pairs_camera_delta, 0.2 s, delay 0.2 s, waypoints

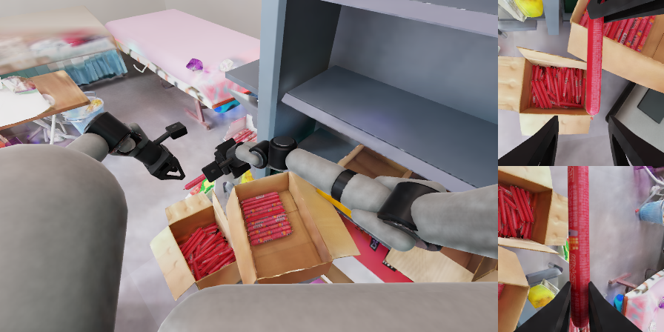R -92 3 745, -59 30 75, -53 -85 -8, 14. L -200 18 690, 48 48 74, 59 45 -67, 42. Base. Camera 1217, 0 -69 -72

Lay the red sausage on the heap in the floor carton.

R: position x=-4 y=-1 z=+3 rotation rx=+0.9 ry=-0.6 rz=-0.3 grip=-8 | L: position x=+1 y=+0 z=+0 | base forward=+0 left=+0 turn_left=-0.1
